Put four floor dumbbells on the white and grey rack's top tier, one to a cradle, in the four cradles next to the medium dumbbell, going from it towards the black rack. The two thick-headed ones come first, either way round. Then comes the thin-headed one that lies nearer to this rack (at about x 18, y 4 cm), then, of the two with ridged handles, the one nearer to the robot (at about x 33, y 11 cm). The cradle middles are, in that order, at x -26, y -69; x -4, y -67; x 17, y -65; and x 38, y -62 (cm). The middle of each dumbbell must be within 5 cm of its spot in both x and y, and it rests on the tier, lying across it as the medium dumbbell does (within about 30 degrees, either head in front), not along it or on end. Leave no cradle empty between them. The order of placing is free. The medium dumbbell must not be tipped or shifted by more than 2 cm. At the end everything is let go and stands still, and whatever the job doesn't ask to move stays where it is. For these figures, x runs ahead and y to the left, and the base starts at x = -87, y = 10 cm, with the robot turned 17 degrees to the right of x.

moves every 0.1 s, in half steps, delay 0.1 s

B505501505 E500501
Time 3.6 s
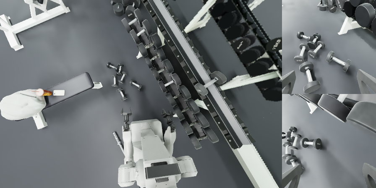C584 R585781229492559580588542478089e571768080 L465783235494534594600497508089e485774077 E500544

L504502502 B510501511
L504502502 B515501515
B518502518
B519502519
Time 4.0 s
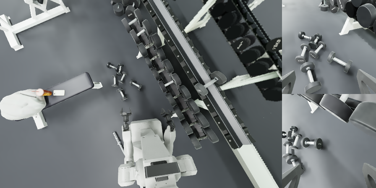C584 R582781233490559580589542480089e572768084 L462782236491534594599497510089e485774079 E500544

B520503519
B520503518
B520503518
B520503518
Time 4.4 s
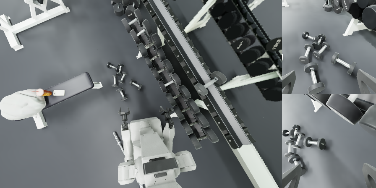C584 R578781239487559580589542483089e573768090 L457782238488534593599497514089e486774081 E500544

B520503519
B520503519
B520503519
B520503519
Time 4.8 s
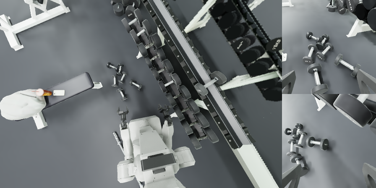C584 R572781246484559579590542487089e573768096 L452782240484534593598497518089e487774085 E500544

B520503518
B520503518
B520503518
B520503519
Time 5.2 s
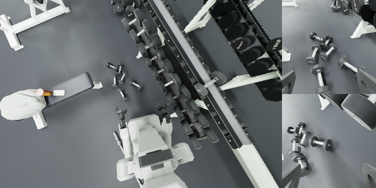C584 R566781253481559578590542490089e573768104 L446782242480534592598497522089e488774088 E500544

B520503519
B520502519
B520502518
B519502518
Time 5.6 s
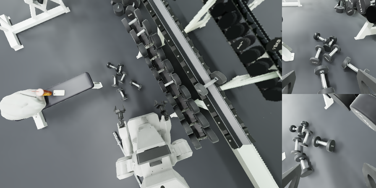C584 R561781258478559578591542494089e573768109 L441782243477534591597497525089e489774091 E500544

B519503518
B520503519
B520503519
B520503519
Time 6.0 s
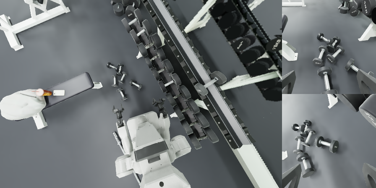C584 R554781265475559577591542498089e573768116 L435782245473534590595497530089e489774095 E500544

B520503518
B520503518
B520503518
B520503519
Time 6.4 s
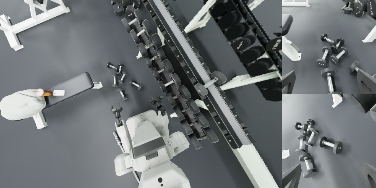C584 R547781270472559576591542501089e572768123 L430782246470534589594497533089e489774098 E500544

B520503519
B520502519
B520502519
B520502518
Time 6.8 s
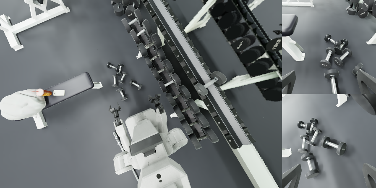C584 R542781275469559575591542504089e572768129 L425782246467534588593497536089e490774101 E500544

B520503518
B520503518
B520503519
B520503519
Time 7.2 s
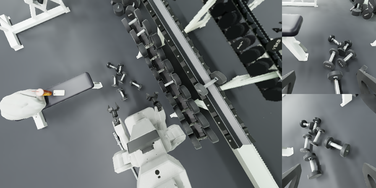C584 R535781280466559573591542508089e571768135 L420782247463534587592497540089e490774104 E500544

B520502519
B520502519
B520502518
B520503518
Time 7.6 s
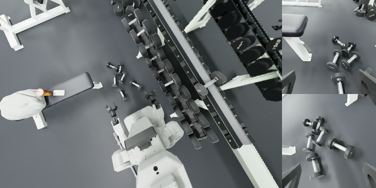C584 R528781285464559572590542511089e569768141 L414782247460534585590497544089e490774107 E500544

B520503518
B520503519
B521503519
B521502519
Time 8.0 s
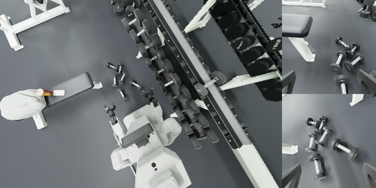C584 R521781290461559570590542515089e568768148 L409782248457534583588497547089e490774110 E500544

B521502519
B520502518
B520503518
B520503518
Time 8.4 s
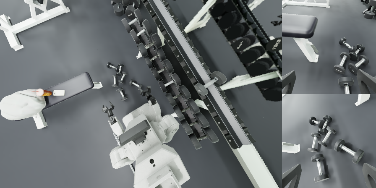C584 R513781295458559569589542519089e566768155 L402782248453534581586497551089e489774114 E500544

B520503519
B520502519
B520502519
B520502519
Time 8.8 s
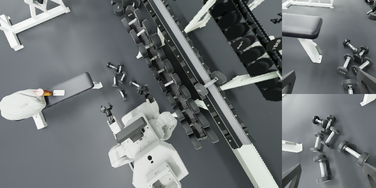C584 R506781298455559567588542522089e564768160 L397782247450534580584497554089e489774117 E500544

B520502518
B521503518
B521503518
B521503518
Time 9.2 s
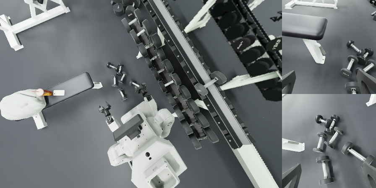C584 R499781302453559565587542525089e562768166 L392782247447534578582497557089e489774120 E500544

B520502519
B520502519
B520502519
B520502519
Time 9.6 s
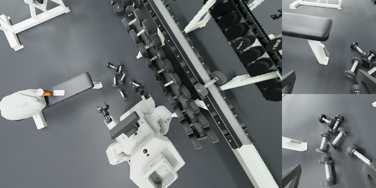C584 R491781305450559564586542529089e559768172 L386782246444534576580497560089e488774123 E500544

B521502518
B521502518
B520502518
B520503519
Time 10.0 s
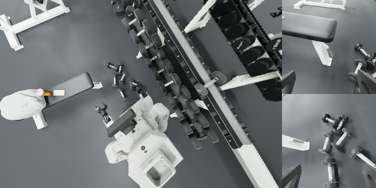C584 R483781309448559562585542532089e556768178 L381782246441534573577497563089e487774127 E500544

B520503519
B520503519
B521502519
B521502518
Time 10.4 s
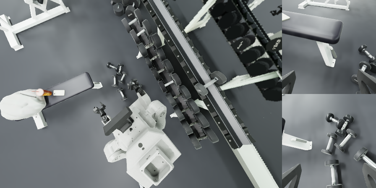C584 R474781312445559559584542536089e553768185 L375782244438534571574497567089e486774130 E500544

B521502518
B520502519
B520502519
B520502519
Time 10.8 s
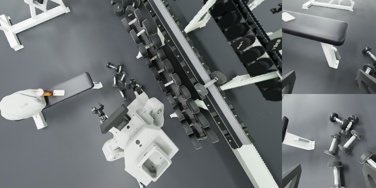C584 R466781314443559557582542539089e550768191 L369782243436534568572497569089e485774133 E500544

B520502519
B521502518
B521502518
B521502518
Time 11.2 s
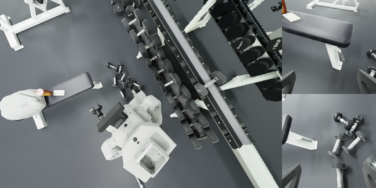C584 R459781316441559555581542542089e547768195 L365782242433534566569497572089e484774136 E500544

B520502519
B520502519
B520502519
B515502513
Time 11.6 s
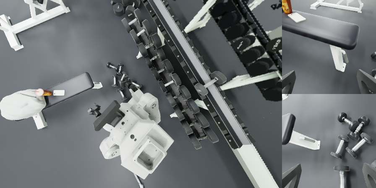C584 R450781318439559553579542545089e544768200 L359782240431534563567497575089e483774139 E500544

B511501507
B506501503
hold
hold
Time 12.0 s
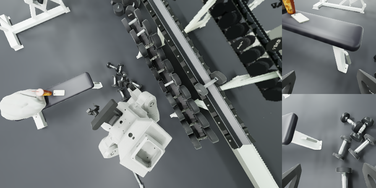C584 R447781319438559552578542546089e542768203 L357782239430534562565497575089e482774140 E500544

hold
R496516498500494497483 L511514504496508501484
R490530498502486493483 L522530508491514502484
R485556497505474488492e588516594 L540556517484528503491
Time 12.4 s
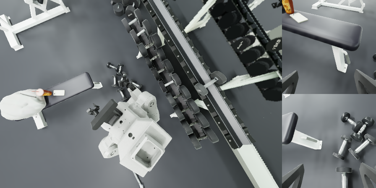C584 R446785319437560549577540550071e546769208 L360786242434536566571499571072e479773136 E500544

R479574497507466484500e608516628 L554576518477536503500
R475590495509458480500e613514653 L561586517473540504500
R473604496511452475500e606510669 L557582513473540504500
R469614497511448473500e594506684 L557580515474540503500
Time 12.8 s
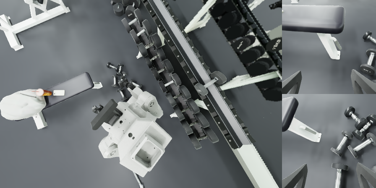C584 R442795317434564540570532564071e557771223 L373802246453547575587511548072e470771125 E500544

R466622497511442473500e585502697 L554580518475540505500
R467632498511440470500e572496710 L552580519475540505500
R469638500513438469500e558492719 L548574520477540506500
R470644501515436467500e542486724 L548572520477540506500
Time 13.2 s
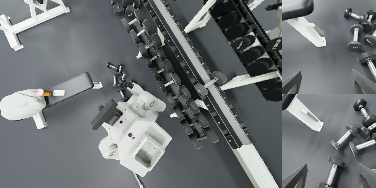C584 R438807315433568529559525577071e564771241 L385816250472558576596517523072e459770118 E500544

R473648504516434466500e524482727 L548574520475540505500
R474650509516432466500e507478725 L545574520477540506500
R476650512518432465500e487476720 L541574521477540506500
R477648516518434465500e468476710 L542576520477540506500
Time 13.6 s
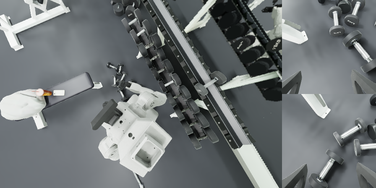C584 R432823312435575514538516591071e566770264 L398832254492570571597520491072e444771118 E500544

R479644522518436465500e450476694 L542574523477538506500
R479636528517440468500e435480673 L540572524477538506500
R477630529517442470500e421482653 L540572527477538506500
R475628526517442470500e409486635 L536572528478538508500
